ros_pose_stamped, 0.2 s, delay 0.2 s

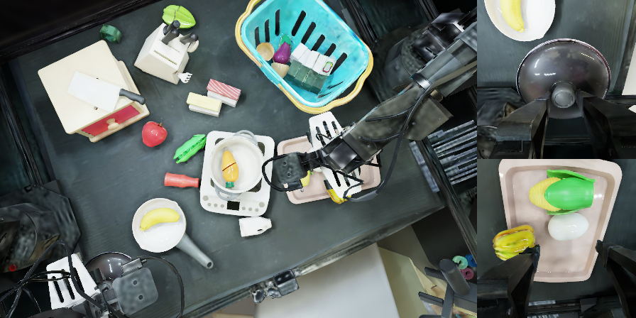R -108 -173 82, -1 -2 -100, 100 -10 0, 60. L -160 293 167, 0 0 -100, -100 -1 0, 26. Camera -105 26 714, 11 -6 -99, -40 -92 1
right_pose: {position: {x: -0.1077, y: -0.1733, z: 0.0821}, orientation: {x: 0.741, y: 0.672, z: -0.010, w: 0.006}}
right_gripper: {position: 0.0597}
left_pose: {position: {x: -0.1596, y: 0.2928, z: 0.1675}, orientation: {x: -0.709, y: 0.705, z: -0.002, w: 0.001}}
left_gripper: {position: 0.0255}

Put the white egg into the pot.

right_pose: {position: {x: -0.1049, y: -0.1742, z: 0.0551}, orientation: {x: 0.651, y: 0.754, z: -0.058, w: 0.070}}
right_gripper: {position: 0.0610}
left_pose: {position: {x: -0.1595, y: 0.2930, z: 0.1673}, orientation: {x: -0.709, y: 0.705, z: -0.002, w: 0.001}}
left_gripper: {position: 0.0000}
